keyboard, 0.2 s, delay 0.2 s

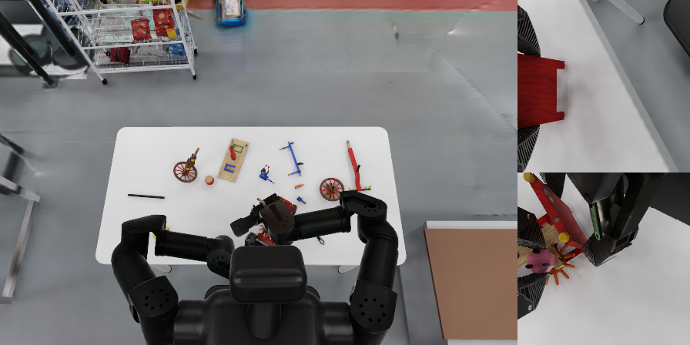R 21 1275 297, 2 100 0, -48 0 88, 27. L 20 1309 245, 25 86 43, -86 0 51, 74. Camera 1346, -1 93 37, 100 1 0

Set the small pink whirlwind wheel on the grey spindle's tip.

R> a1 w1 x27 L> x41
